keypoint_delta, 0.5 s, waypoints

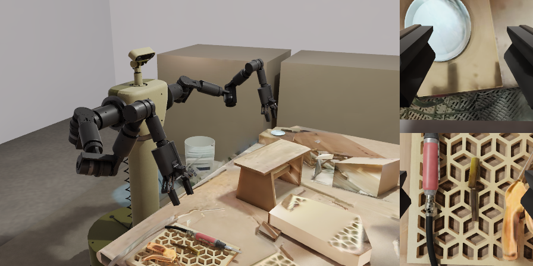R -56 663 1152, 36 91 -22, -53 0 -85, 71. L 431 700 2181, 26 96 -6, -71 16 -68, 47. Base. Camera 876, 0 34 94, 100 0 0

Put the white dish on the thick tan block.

R500500500503500504498500496 L494494503498498489507499495 B500500500
